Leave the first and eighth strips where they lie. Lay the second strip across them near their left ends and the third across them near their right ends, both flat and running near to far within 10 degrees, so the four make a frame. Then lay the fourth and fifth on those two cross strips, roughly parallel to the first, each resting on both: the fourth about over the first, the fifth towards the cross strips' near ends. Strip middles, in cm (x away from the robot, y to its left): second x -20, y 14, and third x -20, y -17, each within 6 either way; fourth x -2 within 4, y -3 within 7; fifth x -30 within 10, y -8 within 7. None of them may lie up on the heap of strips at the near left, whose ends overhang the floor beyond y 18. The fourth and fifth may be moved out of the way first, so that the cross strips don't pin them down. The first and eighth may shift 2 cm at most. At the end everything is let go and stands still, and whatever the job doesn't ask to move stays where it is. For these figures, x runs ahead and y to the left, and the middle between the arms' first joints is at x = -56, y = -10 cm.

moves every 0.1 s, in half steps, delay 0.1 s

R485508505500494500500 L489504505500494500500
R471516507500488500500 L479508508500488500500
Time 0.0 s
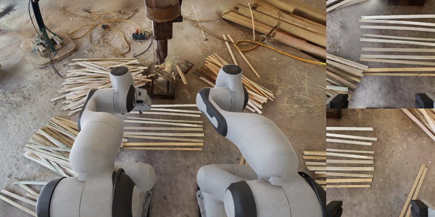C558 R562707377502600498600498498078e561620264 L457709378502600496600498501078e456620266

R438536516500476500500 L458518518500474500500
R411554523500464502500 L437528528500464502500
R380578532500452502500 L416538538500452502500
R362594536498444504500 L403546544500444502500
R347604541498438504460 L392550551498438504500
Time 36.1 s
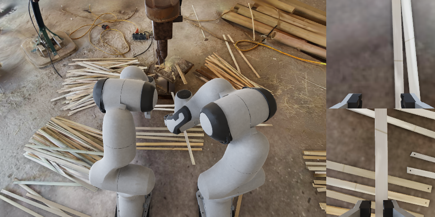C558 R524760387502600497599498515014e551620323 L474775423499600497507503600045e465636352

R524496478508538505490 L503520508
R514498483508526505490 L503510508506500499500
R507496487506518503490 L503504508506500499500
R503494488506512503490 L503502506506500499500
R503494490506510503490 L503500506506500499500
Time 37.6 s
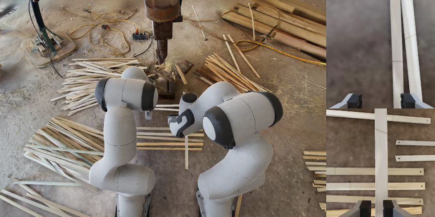C558 R527759383500600500600500497014e553618318 L474778424500600500507500600045e465638354

L500496498
L500496498
L500496500
L500496500
L500496500
L500502498500498500509
L500508496500498500509
L500514496
L500520496500498500494
L500522498500498500494
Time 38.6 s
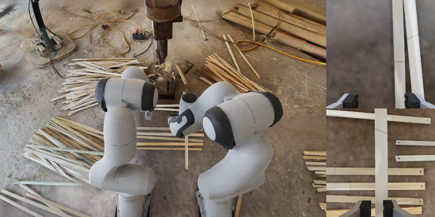C558 R527759383500600500600500497014e553618319 L474779424500600500506500600050e465638354

L502522502
L502522504500498500505
L502522504
L502522504
L502522504
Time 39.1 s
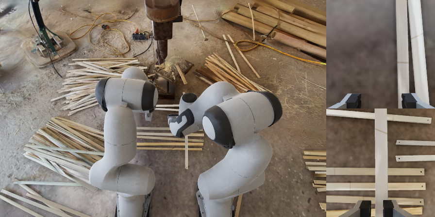C558 R527759384500600500600500498014e553618319 L474780423500600500506500600047e465639355

L501520506
L501518506
L501516506
L503514506
L503514506
L503514508
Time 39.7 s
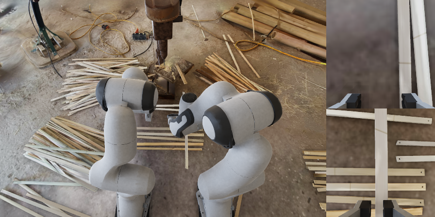C558 R527759384500600500600500498014e553618319 L474781423500600500506500600047e465639355

L503512508
L503508508
L501506506
L502504504
L502504502
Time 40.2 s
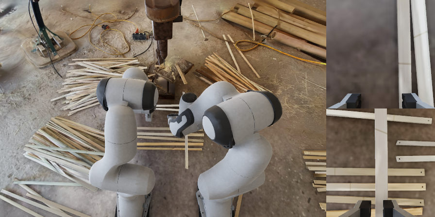C558 R527759384500600500600500498014e553618319 L474782424500600500506500600047e465640356

L502504502
L502504502
L502504502
L502504502
L502504502
L502504500
hold
hold
L502502500
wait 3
L500502500498502500462
L500502500498502500462
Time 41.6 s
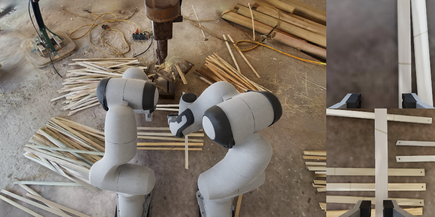C558 R527759384500600500600500498014e553618319 L474782424500600501505499600033e465641356

L500502496498502500476
L497502486
L498504484496502500509
L498502484
L498502484
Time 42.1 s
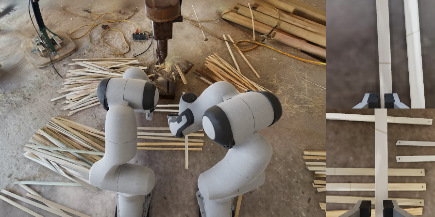C558 R527759384500600500600500498014e553618319 L474782426500600502505498600007e466641357

L498502484
L498494484
L498484484
L498474484
L498464484
L498464496498498500500
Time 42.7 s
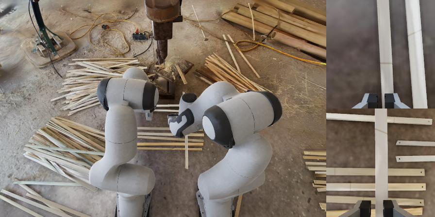C558 R527759384500600500600500498014e553618319 L474782425500600500506500600009e466641357

L499464506500496500500
L499470512502496500518
L499476514504496500518
L498476516504496500511
L498476516
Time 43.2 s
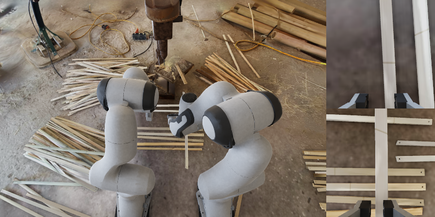C558 R527759384500600500600500498014e553618319 L474782424500600498505502600029e466640356

L498476516
L498476518
L498476518
L498476516
L497478512
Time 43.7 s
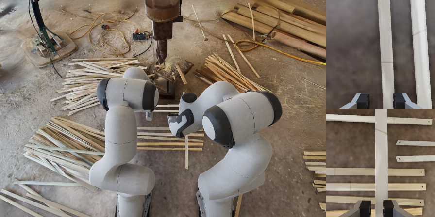C558 R527759384500600500600500498014e553618319 L475781425500600499504501600027e466640356

L497482506
L498490500
L498496498
L500502496
L498504496
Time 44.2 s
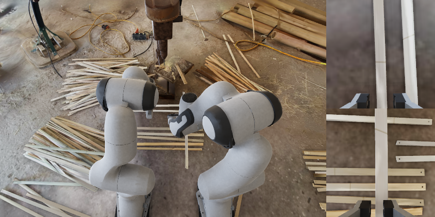C558 R527759384500600500600500498014e553618319 L474779426500600500503500600027e466639355

L498504496
L498504496
L498504496
L500502498
hold
hold
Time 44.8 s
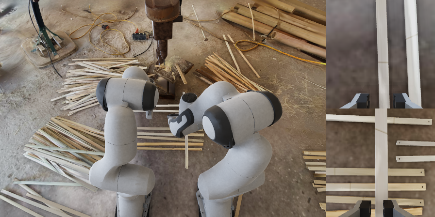C558 R527759384500600500600500498014e553618319 L474779425500600499503501600027e466639355

hold
L500508502
L500514502502498500500
L500518502
L500524504
L500524504
L501524506
L501522508
L501520510
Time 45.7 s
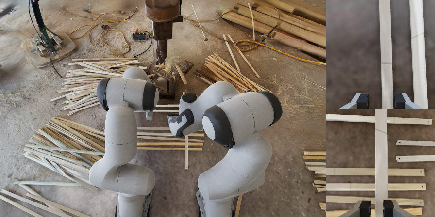C558 R527759384500600499600500498014e553618319 L474781424500600498503502600027e466640356

L501516510
L501514512
L501512512
L501512512
L501512512
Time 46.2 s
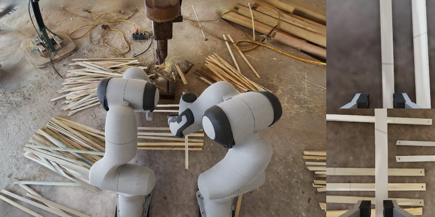C558 R527759384500600500600500498014e553618319 L474782424500600499503501600027e466640356

L501512510
L501508508
L501506508
L501502506
L502502504
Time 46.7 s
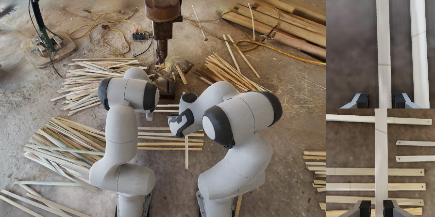C558 R527759384500600500600500498014e553618319 L474783425500600500502500600027e466641357

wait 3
L502500500
L502498500
hold
hold
L500498498500500500472
L500498498498500500472
L498492496500500500486
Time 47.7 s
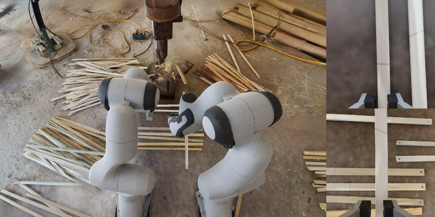C558 R527759384500600500600500498014e553618319 L474783426500600500502500600013e466641357

L498492496500500500487
L498492496500500500487
L498476496
L498458496
L497452492500506500490
L494450483498512500490
L485452470496524500490
L478454456496538500490
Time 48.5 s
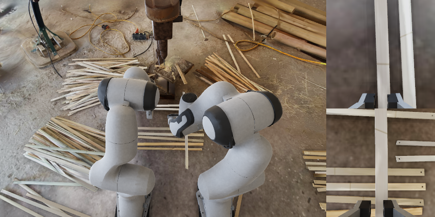C558 R527759384500600500600500498014e553618319 L475779428500600502505498600013e466640355

L470456445494552501490
L464456438494560501490
L464456436496566500490
L464456436496572500490
L464458438496574498490
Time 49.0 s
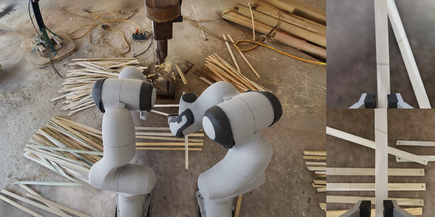C558 R527759384500600500600500498014e553618319 L470776422499600501538500593013e462636352

L466462440498576498490
L466466444498576500490
L465468446500576500490
L467470450500576500490
L468472455500576498490
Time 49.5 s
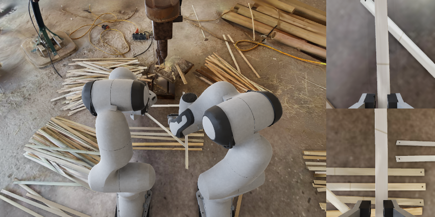C558 R527759384500600500600500498014e553618319 L464774416500600499574501567013e456632348

R500508500 L468476457500576498490
R500518500 L468478459502576498490
R500538500 L468482462502574500490
R498558502 L467484464502572500490
R498576504 L471488467502566500490
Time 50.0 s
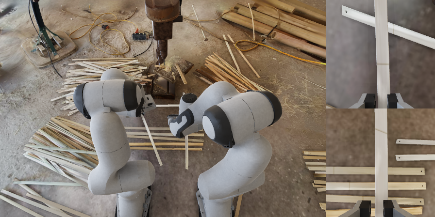C558 R527761383500600499600500498014e552619321 L458774412500600499596500529013e451631346

R497586506 L475490471502560500490
R499580510 L481494474502550500490
R495568512 L486498476500540500490
R490562515 L492510479500528500490
R488560517 L496524481500518498490
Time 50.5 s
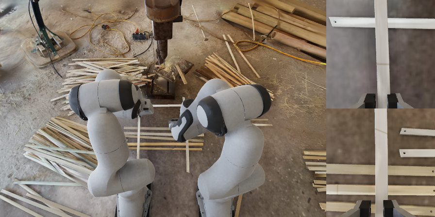C558 R529772382500600498600500499014e550624331 L455775410499600499600501503013e448632347

R488556515 L498530484500512498490
R489554513 L495532485500510498490
R489544513 L493524489500508500490
R489538513 L493516493500508500490
R491528513 L494506495502506500490
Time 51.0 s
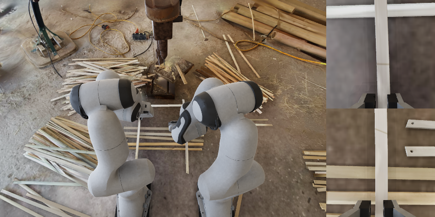C558 R528778382500600498600500499014e548628337 L455780409501600499600499501013e447634349

R491522513 L496500498502506502490
R491518511 L496496496502506502490
R491516511 L496494496502506502490
R491516511 L496494496502506502490
R493516509 L494494495500506502490
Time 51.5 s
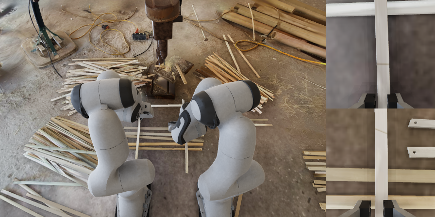C558 R528779383500600499600500499014e547629339 L455781409500600500600500500013e447635350

R495512506 L494494495
R498508504 L496494496
L496494496
L496494496
R500496500 L496494496
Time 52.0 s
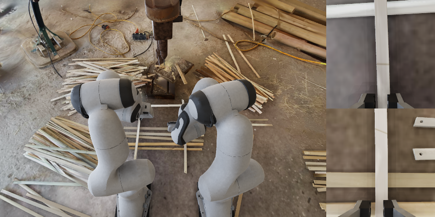C558 R527781384500600499600500498014e545631341 L455781409500600500600500498013e447635350

R500496498 L496494496
R500496498 L496494496
R500496498 L499496494
R500496498 L499496494
R500496498 L501498494
R500496498 L500498496
R500496498
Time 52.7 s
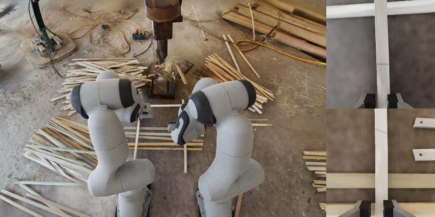C558 R527781384500600499600500498014e545631341 L454780408500600500600500498013e447634350

R500496498
R500496498
R500496498
R500496498
R502496496
R502498496
R502498496
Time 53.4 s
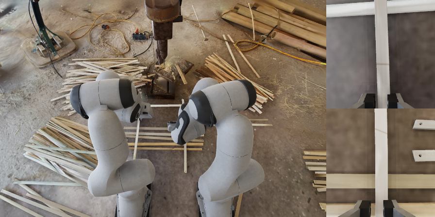C558 R527781384500600500600500498014e546631341 L454780408499600499600501498014e447634349

hold
hold
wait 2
R500500500500500500515 L500502502500500498514
R500500500500500500515 L500502502500500498513
R500500500500500500515 L500502502500500500512
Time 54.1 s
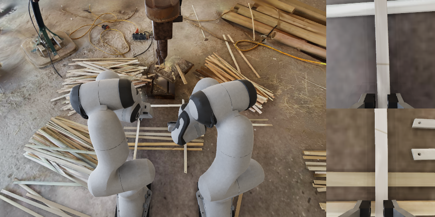C558 R527780384500600500600500498028e546630341 L455780408500600500600500497027e447634349

hold
hold
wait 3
R500486500 L502488500
R500472500 L500472500
R514468501500494500500 L516468502500494500500
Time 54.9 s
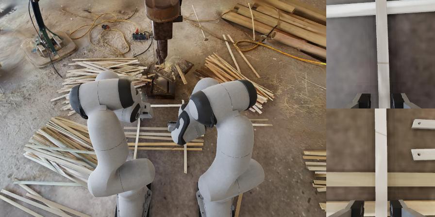C558 R527779384500600500600500498029e547629340 L454779408500600499600500497024e447634349

R530468501498488500500 L530466501502488500500
R562472504498474500500 L562468498502474500500
R590476509498464500500 L591472493500462500500
R619480512498452500500 L626474491500450500500
R635480514498442500500 L644474489500442500500
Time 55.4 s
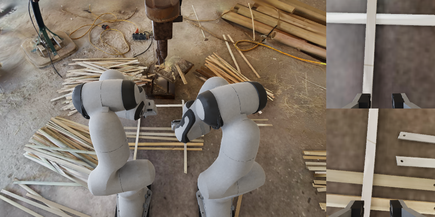C558 R537775386500600501599500512029e554626336 L465775410500600500599500512024e453631347

R647482515498436500500 L656476490500434500500
R653482518498430500500 L657476494500430502500
R653484518498428500500 L655480500500428502500
R653486518498428500500 L654482506500426502500
R653488522498426500500 L654486508500426502500
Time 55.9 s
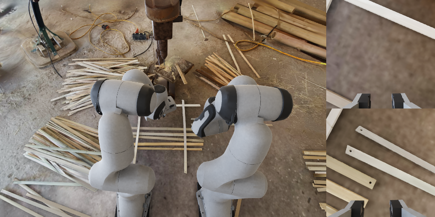C558 R566772388500600500586500551029e569624333 L498771407501600499587500550024e468631344

R652492526498426500500 L654492510500424502500
R652494528498426500500 L656500512500424502500
R652498530498426500500 L655508514500424502500
R652504532498426502500 L657514516500426502500
R651510534498426504500 L659518518500426502500
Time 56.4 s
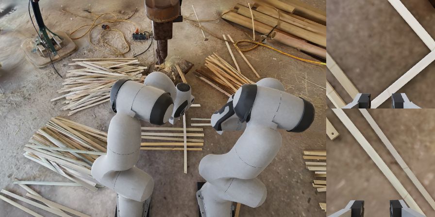C558 R595768391502600501556498583029e581625329 L528768406501600500556500583024e483633342

R649518535498428504500 L657522520500426502500
R645522535498430504500 L655524522500428502500
R631526536498436504500 L640526523500434502500
R619530534497442506500 L626528523502440502500
R591532532497454506500 L596532524502452502500
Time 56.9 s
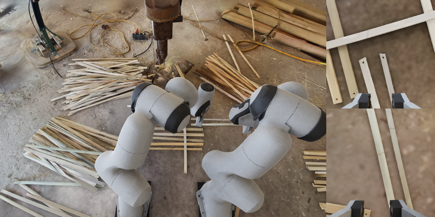C558 R622768394502600501518499598029e593628328 L557768406501600499519500598024e496640341

R571532529497464506500 L574532524502462504500
R542544524497476506500 L542542524500474502500
R520552520499484506500 L520550524502482502500
R509554515500490504500 L504552521502488502500
R507552513500494504500 L500550518502492502500
